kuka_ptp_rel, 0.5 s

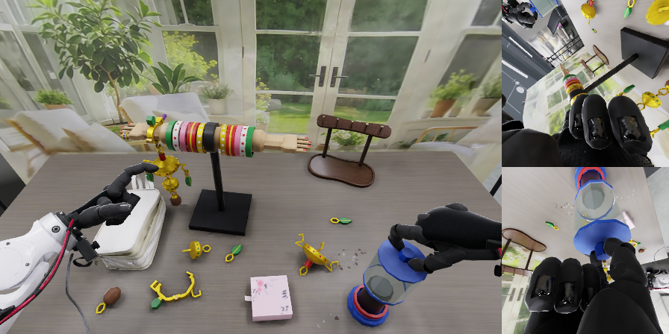R joints -149 -23 134 -120 -22 -31 17, 334 -287 246, -15 47 -87, -95 -30 0, 19, tips -14 -136 204, -4 -156 196, -10 -117 108, 4 -115 106, 15 -113 96. L joints 97 -51 -90 -92 -9 -27 -28, 436 199 258, -11 -99 4, 99 -11 -8, 93, tips -66 102 194, -46 217 193, -8 129 111, 4 125 96, 20 119 86. Camera 87 -21 690, 73 2 -68, 2 -100 -1

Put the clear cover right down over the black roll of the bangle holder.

R: PTP_REL {A1 0.50, A2 2.77, A3 -6.62, A4 2.56, A5 -4.73, A6 2.13, A7 -6.55}
R: GRIP(0.4)
